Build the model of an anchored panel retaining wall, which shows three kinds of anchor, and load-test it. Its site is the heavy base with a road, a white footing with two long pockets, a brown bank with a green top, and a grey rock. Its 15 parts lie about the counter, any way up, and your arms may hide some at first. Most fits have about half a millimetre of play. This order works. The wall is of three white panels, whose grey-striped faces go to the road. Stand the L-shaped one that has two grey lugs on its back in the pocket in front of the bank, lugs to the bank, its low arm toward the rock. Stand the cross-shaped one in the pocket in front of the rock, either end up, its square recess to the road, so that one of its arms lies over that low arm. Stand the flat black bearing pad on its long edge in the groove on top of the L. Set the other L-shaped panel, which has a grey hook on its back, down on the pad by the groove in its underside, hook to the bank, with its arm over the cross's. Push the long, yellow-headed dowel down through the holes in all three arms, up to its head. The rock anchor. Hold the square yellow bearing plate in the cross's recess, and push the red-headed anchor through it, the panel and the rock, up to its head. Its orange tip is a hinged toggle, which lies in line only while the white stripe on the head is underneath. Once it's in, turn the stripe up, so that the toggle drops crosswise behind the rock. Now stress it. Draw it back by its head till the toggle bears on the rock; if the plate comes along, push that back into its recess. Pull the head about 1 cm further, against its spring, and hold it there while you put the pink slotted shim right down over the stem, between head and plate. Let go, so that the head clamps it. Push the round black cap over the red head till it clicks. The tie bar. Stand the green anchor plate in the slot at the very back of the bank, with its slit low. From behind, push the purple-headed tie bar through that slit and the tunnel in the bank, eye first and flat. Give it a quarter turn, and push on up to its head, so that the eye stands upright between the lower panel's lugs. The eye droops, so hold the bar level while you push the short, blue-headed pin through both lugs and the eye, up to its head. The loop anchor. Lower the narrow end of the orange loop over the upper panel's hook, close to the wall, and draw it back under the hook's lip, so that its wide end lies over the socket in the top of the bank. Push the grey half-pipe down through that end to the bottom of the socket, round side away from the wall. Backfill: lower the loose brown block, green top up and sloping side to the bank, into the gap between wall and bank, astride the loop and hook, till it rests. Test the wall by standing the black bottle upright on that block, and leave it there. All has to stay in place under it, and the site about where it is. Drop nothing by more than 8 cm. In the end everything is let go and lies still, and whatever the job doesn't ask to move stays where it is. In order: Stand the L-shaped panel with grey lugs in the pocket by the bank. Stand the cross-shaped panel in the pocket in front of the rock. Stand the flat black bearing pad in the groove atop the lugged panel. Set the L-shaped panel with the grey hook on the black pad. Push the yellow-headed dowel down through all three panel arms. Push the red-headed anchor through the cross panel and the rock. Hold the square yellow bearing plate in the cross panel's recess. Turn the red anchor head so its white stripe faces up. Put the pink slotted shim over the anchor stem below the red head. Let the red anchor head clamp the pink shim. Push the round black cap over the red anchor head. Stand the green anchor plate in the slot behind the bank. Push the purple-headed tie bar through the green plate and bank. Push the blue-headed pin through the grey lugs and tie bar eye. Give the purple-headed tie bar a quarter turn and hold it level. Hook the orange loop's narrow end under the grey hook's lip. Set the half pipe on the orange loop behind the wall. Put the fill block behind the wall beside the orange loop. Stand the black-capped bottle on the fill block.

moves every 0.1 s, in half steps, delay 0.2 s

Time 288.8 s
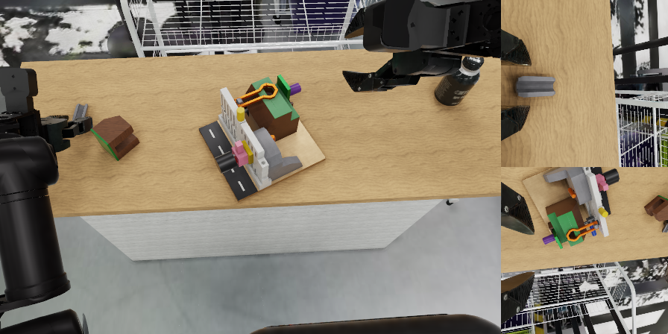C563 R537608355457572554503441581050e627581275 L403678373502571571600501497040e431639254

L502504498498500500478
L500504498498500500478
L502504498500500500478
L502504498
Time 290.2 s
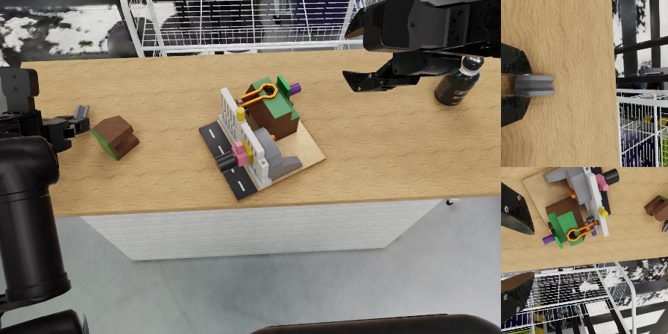C563 R537608355457572554503441581050e627581275 L404677372502572570600500497023e431640254

L542410507530508556490
L552418505532510558490
L564430504534512558490
L564436504536512559490
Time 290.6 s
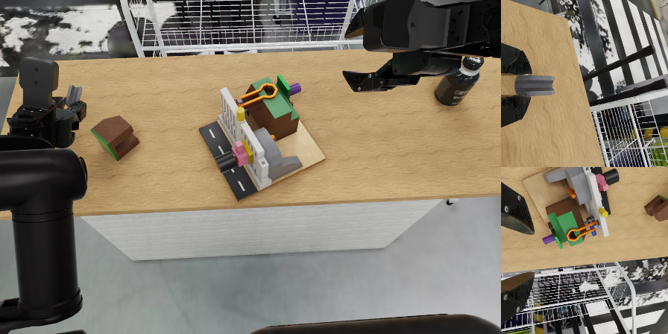C563 R537608355457572554503441581050e627581275 L408661373483557580595532497023e433644247

L570452501534514556490e490520433
L570456501534514556490e478508442
L568460501534516556490
L572466503534518556490
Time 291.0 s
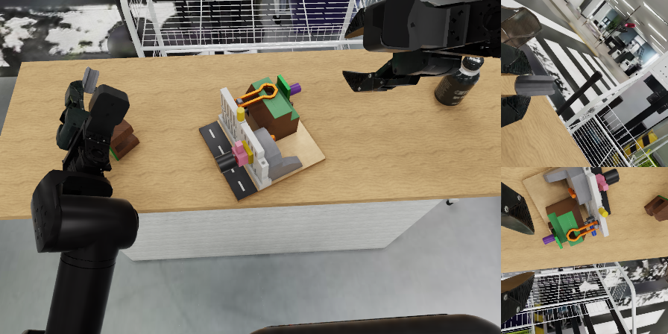C563 R537608355457572554503441581050e627581275 L420648373472524593573569504023e434650234

L568472501534518554490
L570476501532518554490
L568478503532518554490
L570476505532522554490
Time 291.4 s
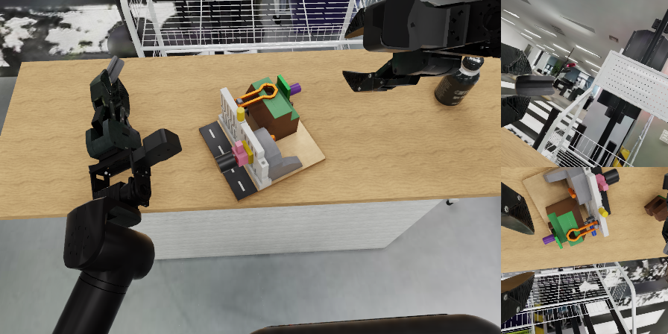C563 R537608355457572554503441581050e627581275 L434641373480489597541589519023e429650228

L568476505532522556490
L566478504532522556490
L568480505530524554490
L566480504528526554490
